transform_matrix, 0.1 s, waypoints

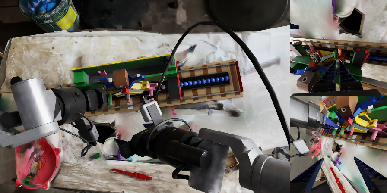R 248 -32 91, 32 74 -59, 49 -66 -57, 103. L 354 64 84, 30 -20 -93, -12 96 -24, 10. Camera 142 -205 855, 26 17 -95, 3 -99 -17
right matrix: 0.814 0.486 0.318 0.248 0.103 -0.661 0.744 -0.032 0.571 -0.572 -0.588 0.091; gripper: 0.103
left matrix: -0.946 -0.117 0.303 0.354 -0.182 0.963 -0.197 0.064 -0.269 -0.242 -0.932 0.084; gripper: 0.010

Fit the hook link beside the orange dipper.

right matrix: 0.815 0.484 0.317 0.249 0.104 -0.662 0.743 -0.032 0.570 -0.573 -0.590 0.091
left matrix: -0.948 -0.116 0.296 0.353 -0.170 0.972 -0.162 0.062 -0.269 -0.204 -0.941 0.078; gripper: 0.000
